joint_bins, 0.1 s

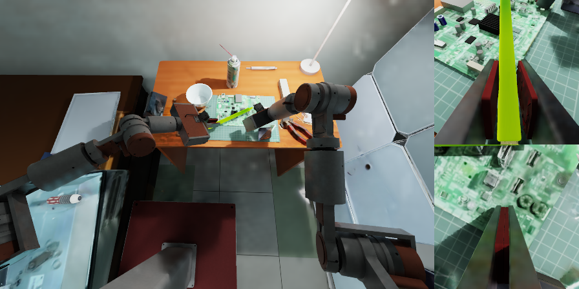R joints 125 -76 -95 -74 24 88 -26, 578 -338 20, 34 18 -92, 47 -88 0, 0. L joints -112 -113 142 -53 -19 29 17, 563 -179 31, 37 -74 -56, -89 -45 1, 13. Camera 236 -210 591, 39 3 -92, 3 -100 -2

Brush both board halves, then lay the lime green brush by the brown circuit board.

128 128 128 128 128 128 128 0 128 128 128 128 128 128 128 0
